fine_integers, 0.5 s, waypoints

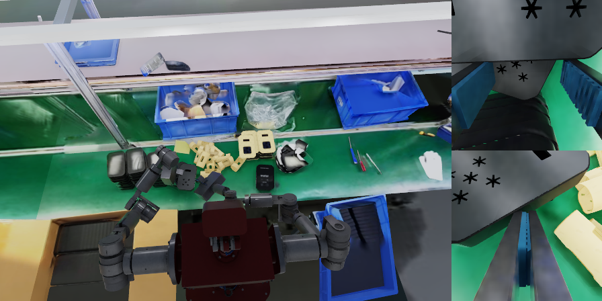R 417 120 73, 51 53 -68, 73 -69 1, 0. L 441 235 85, -1 -4 -100, -98 19 0, 56. Camera -112 2 1376, 47 -3 -88, -8 -100 -1
41716,12014,7304,-24079,-10437,-10552,0,44066,23523,8502,19752,-23974,384,5614

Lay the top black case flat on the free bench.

40547,11064,7761,-23939,-10919,-10282,0,42970,21896,8745,19817,-23852,485,5640
